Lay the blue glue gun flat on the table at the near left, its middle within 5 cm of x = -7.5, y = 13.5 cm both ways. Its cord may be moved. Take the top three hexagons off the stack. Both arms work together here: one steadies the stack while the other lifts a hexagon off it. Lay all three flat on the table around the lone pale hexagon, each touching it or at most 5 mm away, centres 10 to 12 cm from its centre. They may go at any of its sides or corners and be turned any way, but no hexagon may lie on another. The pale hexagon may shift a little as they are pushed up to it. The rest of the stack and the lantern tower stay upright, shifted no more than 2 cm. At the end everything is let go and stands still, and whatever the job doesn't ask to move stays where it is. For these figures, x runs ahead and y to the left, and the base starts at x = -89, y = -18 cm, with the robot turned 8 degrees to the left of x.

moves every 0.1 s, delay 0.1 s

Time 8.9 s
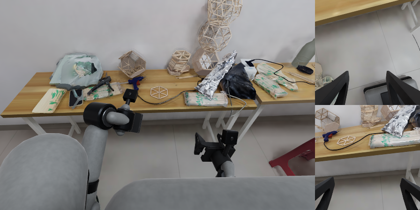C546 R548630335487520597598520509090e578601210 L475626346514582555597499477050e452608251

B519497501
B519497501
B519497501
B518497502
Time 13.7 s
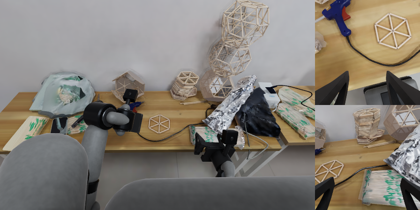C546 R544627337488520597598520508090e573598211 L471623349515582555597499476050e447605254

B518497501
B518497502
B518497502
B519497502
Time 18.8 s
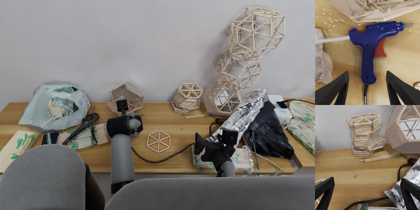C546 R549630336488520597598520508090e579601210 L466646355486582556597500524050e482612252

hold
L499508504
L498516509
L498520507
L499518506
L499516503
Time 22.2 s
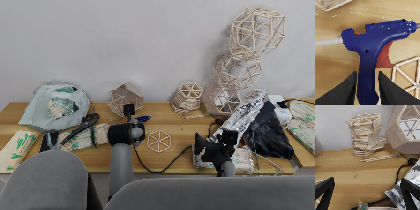C546 R549630336488520597598520508090e579601210 L476646351500581559599493510029e479613245

Re500499500 L505499503499500504490e501499505
L505500503499500505490
L503497504500500503490
L504496504
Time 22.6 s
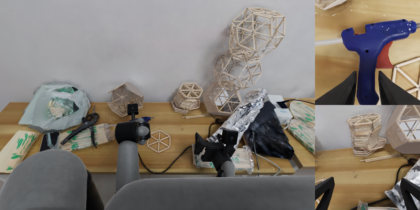C546 R549630336488520597598520508090e579601210 L478647351495582557599499510029e482613246

L500495504
L500495504
L501494504
L501495503
L500496502
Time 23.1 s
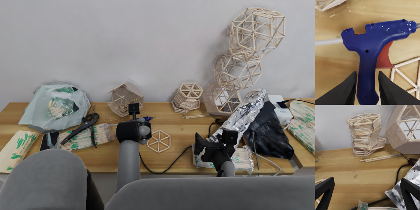C546 R549630336488520597598520508090e579601210 L478647351494582557599499511029e482613247

L501498501
L501498501
L501498501
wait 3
R498501509500500502500 L495499490500499500490
R496502518501499503500 L490499481
R495501527502499504500 L484500470499497500490
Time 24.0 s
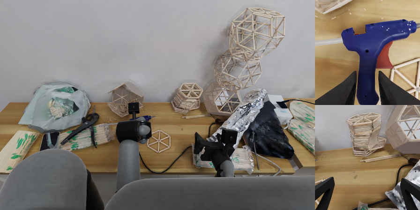C546 R549630337487520597598520508090e578602212 L477645351494581558599500511029e482613245

R494500530502499504500 L482504464498497500490
R494500529502500504500e482513521 L484504465498498500490
R495500529502500504500e479512520 L485505465498498500490
R494502529501499504500 L484505466e474485466
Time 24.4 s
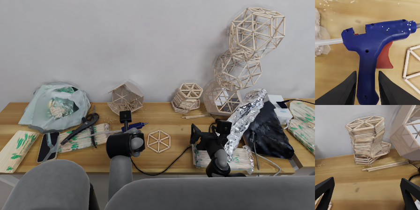C546 R547631348486517598596526509090e574606221 L471645339491581558599500515029e480612234

R496500519 L487501477499499501490
R496495517502500503500 L491498477499499500490
R494495526503500505500e479493522 L493505485
R493498533502499505500e478500528 L490516487
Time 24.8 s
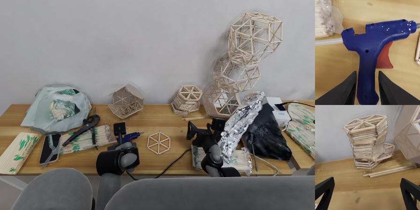C545 R543637356485516597595531510090e566607227 L464648328489581558598500518029e472608223

R495494529502500504500 L495519491498500499490e509496492
R498497524502500502500 L496515494e514499496
R497500520 L498510497
R497500518501500502500 L499508499
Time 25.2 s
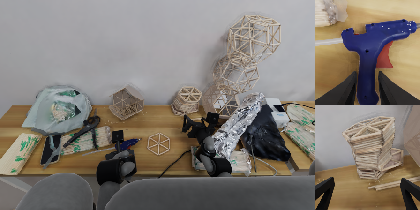C545 R540635370482514597593534513090e562607241 L462653330489582557598500520029e475605224

R498496517502500503500 L498507499
R498497513502499502500 L498506500e513500500
R499498508 L498503500e515500500
R500498507 L500504498
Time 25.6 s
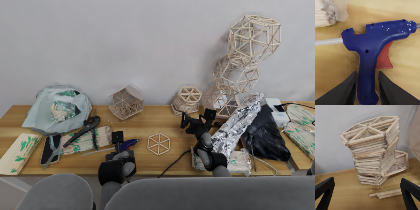C545 R538636375481512597593535514090e560607246 L461655331488581557598501520029e477605224

R500498508501500502500 L502506496
R499497509e493500507 L501507497
R499497509 L501507497
R498498508501500502500 L500506498e509499499
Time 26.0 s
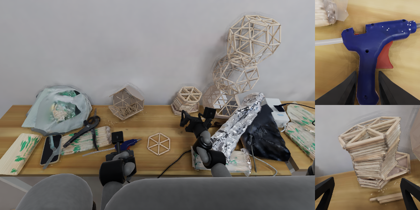C545 R538636378481511598592537514090e558607249 L461657331488581557598500520029e479605225

R500499505 L500504497e508499499
R501498502 L501504495
R501497502 L502504495
R500497502 L501504495
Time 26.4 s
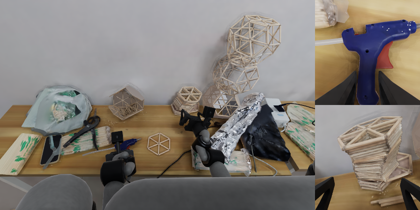C545 R538636379481511597592538514090e558607250 L460657332488581558598500520029e480605225

R500497502 L502504495
R500498501 L502504495
L501504495
L501503496
L501503496
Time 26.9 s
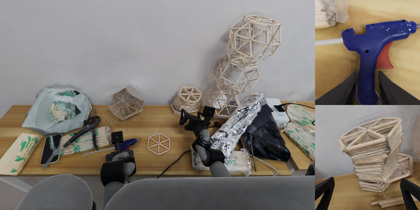C545 R538636380481511598591538514090e557607250 L460657332488581558598500520029e480605225

L501503496
L501503496
L501503497
L501503497
L501503497
L501503497
L501502497
L501502497
L501503497
L501502497
R498503507500501500500 L501501497499500500522
R496508514500502500500 L501499497499500500522
R494509519500503499500 L501497498499500500519
R494507521500503499500 L499491505
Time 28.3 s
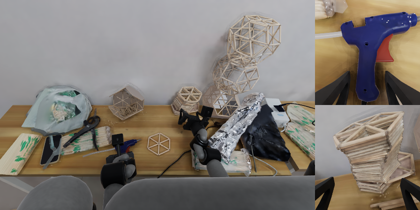C545 R537639383482511598592538512090e555607254 L461659329489582555598500520048e480605224

R496504519500505500500 L498479509502503501500
R499501517501506500500 L498470511502505501500
R501500515500507500500 L506463521503508501500
R502500513500508500500 L515463527503511501500
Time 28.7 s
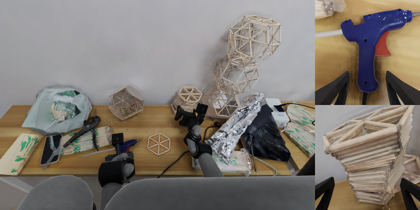C545 R535641390488510599592538507090e550606262 L462655328491584553599501515049e478605224

R501499509500506499500 L513472523503508500500
R500499503500502499495 L513475524503507501500
R502499500500501500495 L521476526501509501500
R502500499499501500495 L525473530501510501500
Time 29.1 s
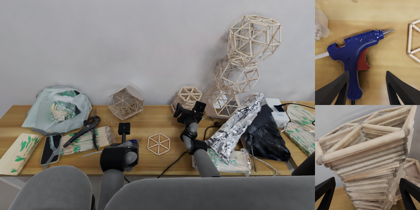C545 R535641393494510599592538502084e547604266 L471646336500585553600499501049e472606232

R502501499499501500495 L512479523502506501500
R501502499499501499495 L513481522502506501500
R501501499500500500495 L520481523500508501500
R500500499500500500495 L526476529501509501500
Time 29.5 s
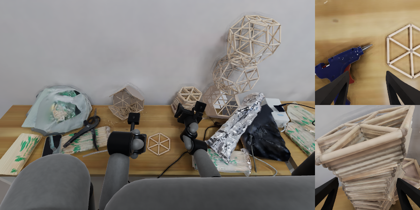C545 R535641393495510599592538501077e547604266 L479642343505586550599500490049e469607242

R500500500500500500495 L514478524503505501500
R500499500500500500495 L516481522503504500495
R500499500500500500495 L522482524501505500495
R500500500500500500495 L528478529501506500495
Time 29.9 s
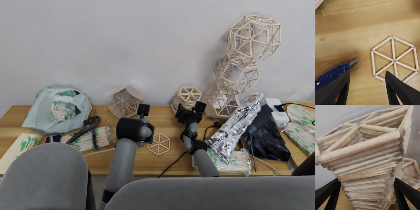C545 R535641393495510599592538501072e547604266 L487638349510587548598500481045e469606252

R499500500500500500495 L516478525503503501495
R500499500500500500508 L517480522503504501495
L522482523501505501495
L527478528501506500495
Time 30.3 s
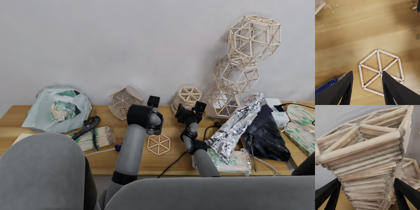C545 R535641393495510599592538501072e547604266 L494635356512587547597500476038e470605261

L517477524503504500495
L517479522503504501495
L523481523501505501495
L530478527501507500495
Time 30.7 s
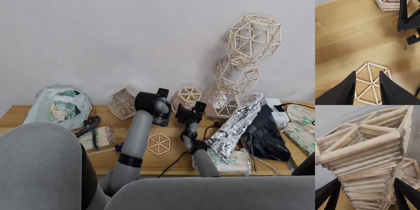C545 R535641393495510599592538501072e547604266 L504632363516589544595499468029e472601273

L517476524504504500495
L519479522503502499495
L525482523502502499495
L532478527502503499500
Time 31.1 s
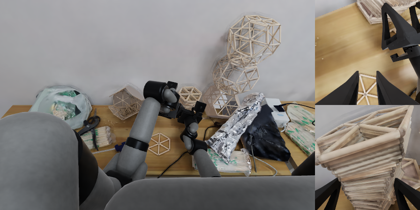C545 R535641393495510599592538501072e547604266 L510628369517589542593499464022e474596281

L521476524505501499500
L521477523504501500500e521487515
L524481524503502500500e524482518
L534477525502503499500
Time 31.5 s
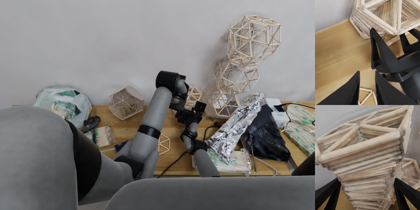C545 R535641393495510599592538501072e547604266 L520625377518589541592499461020e482591289

L521476521504501499500
L519477521504501499500
L517481521503501500500
L519481521503501500500
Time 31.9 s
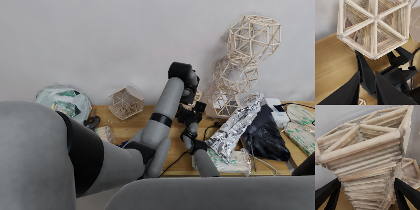C545 R535641393495510599592538501072e547604266 L528622382519589540591499459020e488585294

L516478521504501499500
L510482515504500499500
L506487514504500500500
L507490514503500500500
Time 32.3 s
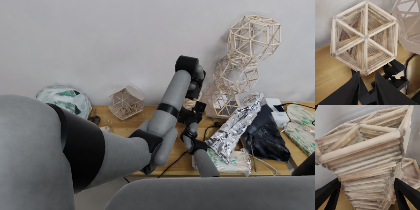C545 R535641393495510599592538501072e547604266 L534619387520589541590499457020e491580299

L506491514
L506487513504500499500
L505489512504500499500
L503493511503500500500
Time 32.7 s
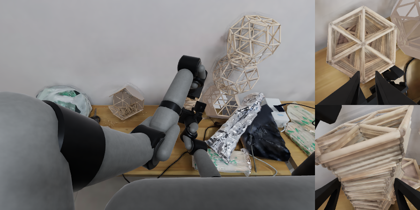C545 R535641393495510599592538501072e547604266 L535620389520589541590499457020e492578300

L502495511
L502492511503499499500
L502489510503499499500e505496501
L502488508504500500500
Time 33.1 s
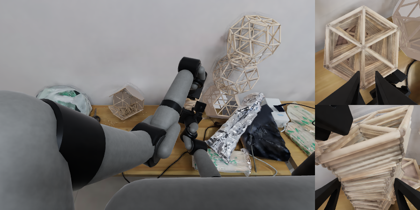C545 R535641393495510599592538501072e547604266 L535622391519589541591500458020e493576301

L503488506503500499500
L501491505
L501490506
L501490506
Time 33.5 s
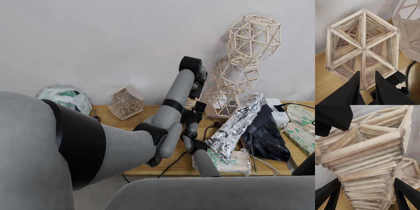C545 R535641393495510599592538501072e547604266 L536622391520589541591499458020e494576301

L501491505
L501493504
L501494504
L500495503
L500497501
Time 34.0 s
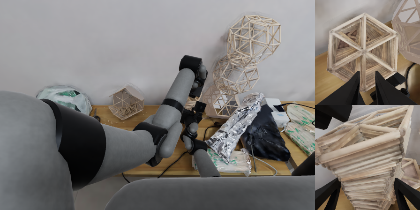C545 R535641393495510599592538501072e547604266 L536620392520588542590500457020e494576301

hold
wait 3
L499503502
L499506504
L499507505
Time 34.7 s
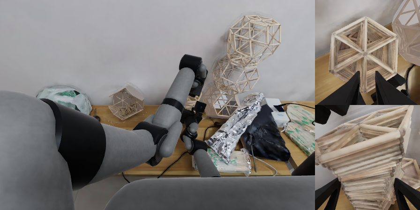C545 R535641393495510599592538501072e547604266 L536620393520588543591500458020e494576301

L500507503
L501506504
L501503502
L501503501
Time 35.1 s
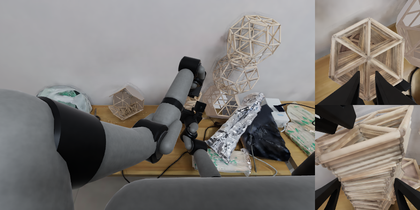C545 R535641393495510599592538501072e547604266 L536623394520588543591500458020e494574302

L502504502
L501503501
hold
hold
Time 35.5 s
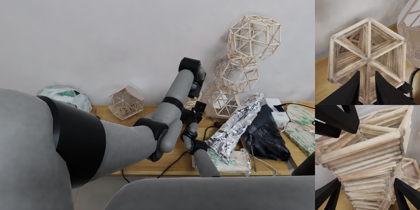C545 R535641393495510599592538501072e547604266 L536624395520588543591500458020e494574303

hold
L501501499
hold
L502501500
L502501500
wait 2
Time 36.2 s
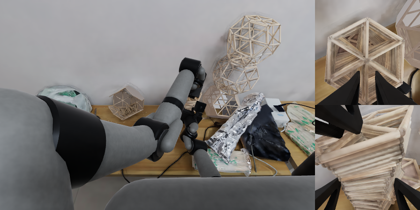C545 R535641393495510599592538501072e547604266 L536624395520588543591500458020e494574303

hold
hold
L500500500500500500480
L500500500500500500480
L500499500500500500494
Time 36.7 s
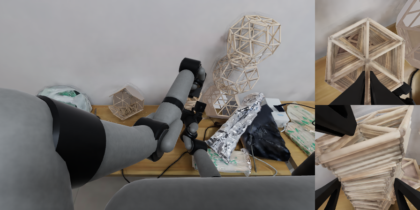C545 R535641393495510599592538501072e547604266 L536624395520588543591500458005e494573303

hold
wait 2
L500492500
L500484500
L500482499
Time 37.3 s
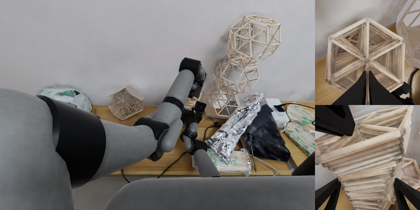C545 R535641393495510599592538501072e547604266 L536623394520589542591500458003e494573303

L502481501
L502489499
L502495498
L501498498
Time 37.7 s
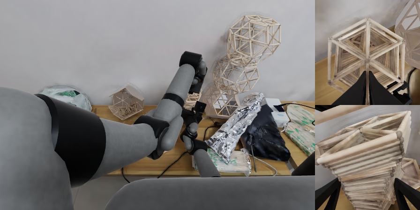C545 R535641393495510599592538501072e547604266 L536619395520588543591500458003e495572303

L502499498
L502499498
L501499498
L501499498
hold
